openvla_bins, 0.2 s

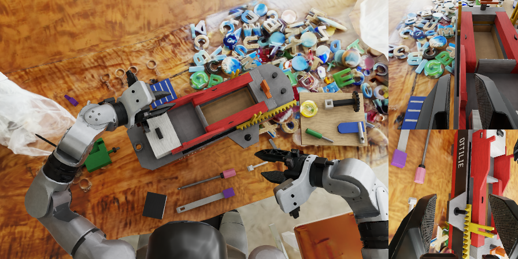R 141 73 696, -75 -8 66, -36 -79 -50, 49. L -54 -65 746, 82 -29 50, 43 88 -19, 21. Camera 846, 0 -23 -97

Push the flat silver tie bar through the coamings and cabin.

127 131 132 119 127 128 155 123 130 123 128 128 128 66
